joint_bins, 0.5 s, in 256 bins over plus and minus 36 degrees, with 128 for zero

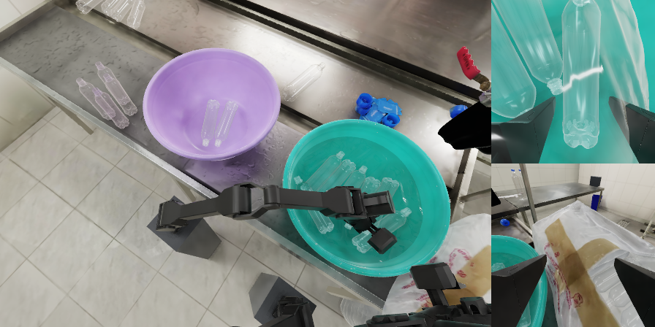R joints -45 50 62 -35 0 -1, 209 -441 334, 65 -65 -39, -71 -71 1, 82. L joints -54 143 127 -33 16 -39, 335 -314 86, 14 -67 -73, -40 -71 58, 66. Camera 21 -53 840, 34 23 -91, 59 -81 1

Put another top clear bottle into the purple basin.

128 128 128 128 128 128 242 127 136 137 127 127 127 195
